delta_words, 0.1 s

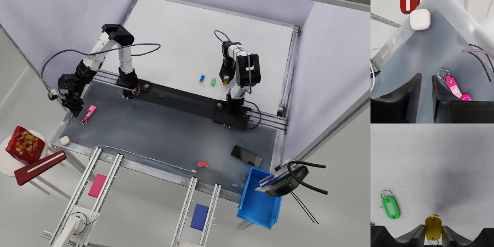R 224 1296 929, 6 100 7, 95 -4 -31, 22. L -589 1229 674, -49 68 -54, -49 30 82, 15. Camera 1351, -1 89 45, 100 1 0

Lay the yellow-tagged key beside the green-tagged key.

R right 1 down 22 away 3 ccw 2 tipleft 2 close 22 L open 1
